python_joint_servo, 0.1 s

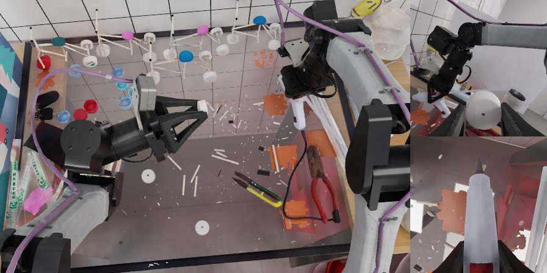R joints -1 131 108 -60 -7 -14, 470 -212 61, 11 13 -99, 25 -96 -10, 24. L joints -10 95 38 70 64 -39, 338 18 269, 27 -96 10, -87 -20 46, 29. Camera 56 28 853, 38 -3 -93, -8 -100 0
right.servo_j([-0.010, 2.292, 1.884, -1.051, -0.130, -0.242])
right.gripper.move(0.024)
left.servo_j([-0.177, 1.650, 0.658, 1.215, 1.111, -0.679])
left.gripper.move(0.029)

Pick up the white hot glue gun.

right.servo_j([-0.018, 2.253, 2.018, -1.210, -0.156, -0.288])
right.gripper.move(0.009)
left.gripper.move(0.022)
